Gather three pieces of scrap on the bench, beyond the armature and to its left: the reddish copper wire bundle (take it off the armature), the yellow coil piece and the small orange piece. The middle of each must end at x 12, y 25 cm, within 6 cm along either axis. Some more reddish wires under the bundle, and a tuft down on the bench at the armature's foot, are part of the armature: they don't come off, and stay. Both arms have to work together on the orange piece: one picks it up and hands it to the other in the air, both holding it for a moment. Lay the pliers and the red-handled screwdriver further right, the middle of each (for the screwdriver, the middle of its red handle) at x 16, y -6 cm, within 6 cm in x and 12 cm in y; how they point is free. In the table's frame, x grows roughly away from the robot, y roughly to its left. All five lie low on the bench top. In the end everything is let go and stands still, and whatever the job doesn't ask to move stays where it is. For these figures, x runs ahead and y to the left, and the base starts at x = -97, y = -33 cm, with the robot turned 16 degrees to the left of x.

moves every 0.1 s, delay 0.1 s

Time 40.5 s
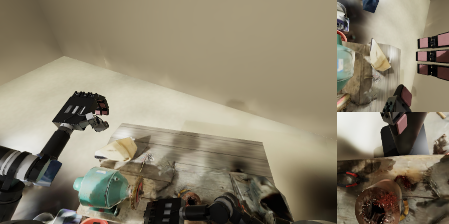C544 R507728283466562429479568570117e607658249 L427638374584533543551475418065e362651256 E500545

R500501507
R499501506500501500500
R499500506
R500500505
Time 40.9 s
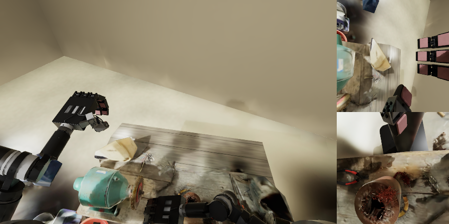C544 R507728285465562430480568571117e607658250 L427638374584533543551475418065e362651256 E500545

R500500505
R500500504
R500500503500501500500
R500501503
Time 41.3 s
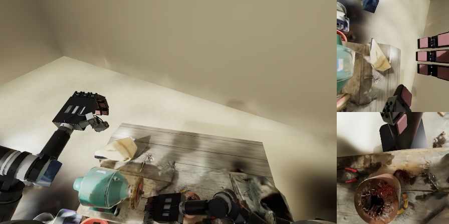C544 R507728287465562430480568571117e607657251 L427638374584533543551475418065e362651256 E500545

R500501503
R500500503
R500500502
R500500502
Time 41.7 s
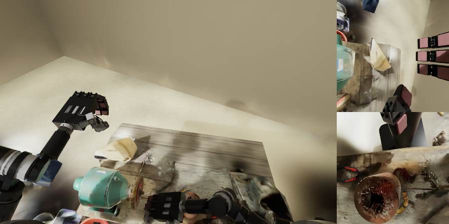C544 R507728288465562430481568571117e606657252 L427638374584533543551475418065e362651256 E500545

R499500502
R499501503
R500501503500501500500
R500500502
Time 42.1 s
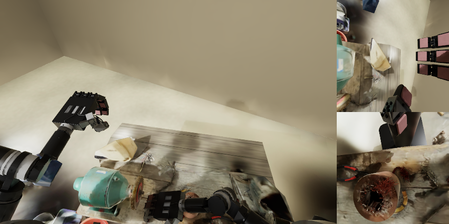C544 R506728290464562431481568571117e606657253 L427638374584533543551475418065e362651256 E500545

R500500502
R500500502
R500500502
R500500502
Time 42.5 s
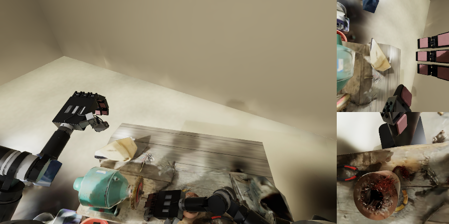C544 R507728290464562431481568571117e606657253 L427638374584533543551475418065e362651256 E500545

R500501502
hold
hold
hold
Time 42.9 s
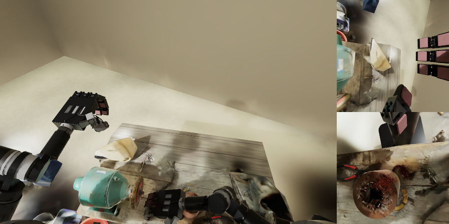C544 R506728291464562431481568571117e605657254 L427638374584533543551475418065e362651256 E500545

hold
R501499506500499499500
R503498511499498498500
R503498513500498498500
R503498514500498498500
R503498514499498499500
